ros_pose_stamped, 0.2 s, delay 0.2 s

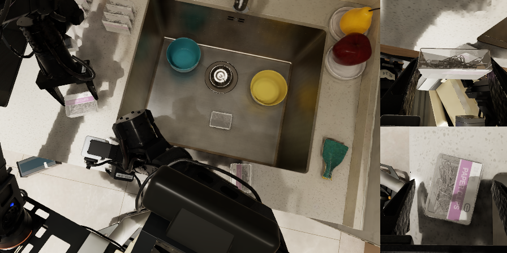R 196 214 238, -15 63 -76, 97 24 0, 80. L 269 330 291, -41 -34 -85, 62 -78 1, 67. Camera 241 33 903, 14 7 -99, 45 -89 0
right_pose: {position: {x: 0.1962, y: 0.2145, z: 0.2384}, orientation: {x: -0.578, y: -0.738, z: -0.216, w: 0.273}}
right_gripper: {position: 0.0795}
left_pose: {position: {x: 0.2692, y: 0.3302, z: 0.2911}, orientation: {x: 0.907, y: 0.317, z: -0.261, w: 0.095}}
left_gripper: {position: 0.0668}

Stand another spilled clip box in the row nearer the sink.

right_pose: {position: {x: 0.1984, y: 0.2043, z: 0.2626}, orientation: {x: -0.578, y: -0.739, z: -0.213, w: 0.273}}
right_gripper: {position: 0.0797}
left_pose: {position: {x: 0.2692, y: 0.3303, z: 0.2911}, orientation: {x: 0.907, y: 0.316, z: -0.260, w: 0.095}}
left_gripper: {position: 0.0546}
